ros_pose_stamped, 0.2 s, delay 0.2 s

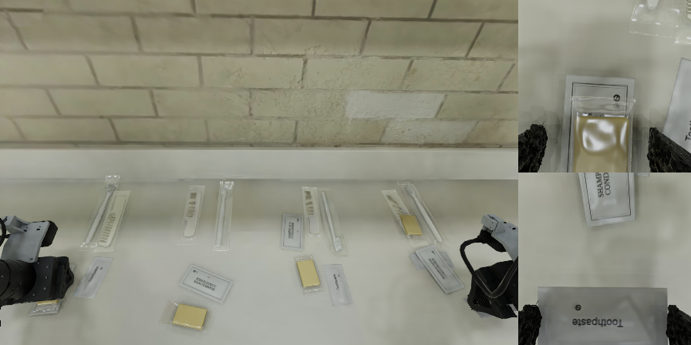R 198 -373 83, 14 3 -99, 15 -99 -1, 82. L 266 392 21, 44 3 -90, 10 -99 1, 66. Camera 3 33 548, 73 -4 -69, -3 -100 3
right_pose: {position: {x: 0.1977, y: -0.3728, z: 0.0829}, orientation: {x: -0.995, y: -0.076, z: -0.070, w: 0.009}}
right_gripper: {position: 0.0816}
left_pose: {position: {x: 0.2661, y: 0.3916, z: 0.0211}, orientation: {x: -0.973, y: -0.050, z: -0.226, w: 0.006}}
left_gripper: {position: 0.0656}

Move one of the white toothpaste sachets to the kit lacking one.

right_pose: {position: {x: 0.1975, y: -0.3733, z: 0.0845}, orientation: {x: -0.995, y: -0.077, z: -0.070, w: 0.004}}
right_gripper: {position: 0.0746}
left_pose: {position: {x: 0.2639, y: 0.3901, z: 0.0091}, orientation: {x: -0.974, y: -0.035, z: -0.224, w: -0.004}}
left_gripper: {position: 0.0664}
